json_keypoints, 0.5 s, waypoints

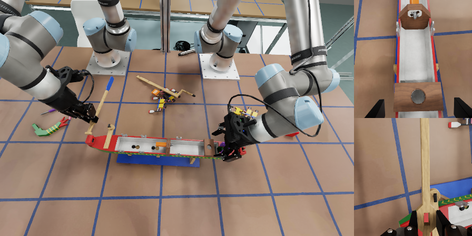R 533 -269 191, 3 30 -95, 12 95 30, 26. L 621 204 153, -3 -50 -86, -100 6 0, 85. Camera 816 17 706, -50 7 -86, 2 100 6
{"right": {"points": [529.3, -305.4, 305.9, 529.9, -291.0, 184.6, 535.5, -247.8, 198.3]}, "left": {"points": [623.9, 263.7, 256.8, 568.1, 206.6, 152.9, 673.0, 200.5, 153.1]}}

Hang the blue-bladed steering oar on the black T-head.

{"right": {"points": [527.9, -275.7, 323.1, 529.3, -246.0, 206.4, 530.4, -227.0, 213.0]}, "left": {"points": [623.7, 263.2, 257.1, 568.1, 206.5, 153.0, 673.0, 199.8, 153.6]}}
